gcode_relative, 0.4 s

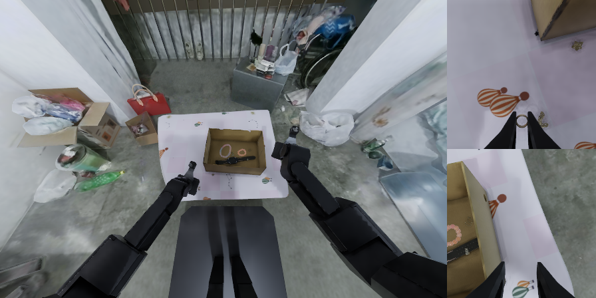R 494 -237 182, 51 -16 -85, -31 -95 -1, 29. L 389 177 50, 39 -14 -91, -31 -95 1, 10. Base. Camera 218 25 688, 50 0 -87, 1 -100 0

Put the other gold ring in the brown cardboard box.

T1 G91 G1 X0.0 Y0.0 Z0.0 A0.0 B0.0 C0.0 S30.4
T2 G91 G1 X-2.1 Y4.8 Z1.1 A0.4 B0.0 C0.1 S0.0
